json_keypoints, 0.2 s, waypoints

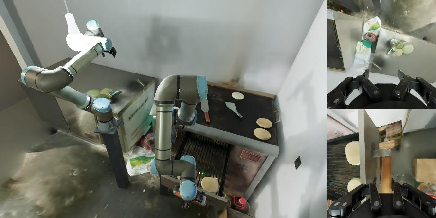R -416 -437 72, 33 -9 -94, -91 23 -34, 43. L 378 294 563, 48 0 -88, 0 100 0, 87. Camera -919 -368 1116, 77 13 -62, 16 -99 0
{"right": {"points": [-455.9, -427.0, 184.4, -387.8, -444.6, 82.3, -444.7, -430.2, 60.9]}, "left": {"points": [320.6, 293.6, 668.9, 377.7, 347.4, 563.5, 377.7, 240.2, 563.2]}}

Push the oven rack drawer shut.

{"right": {"points": [-438.9, -432.0, 185.4, -370.9, -449.7, 83.3, -427.4, -435.4, 62.0]}}
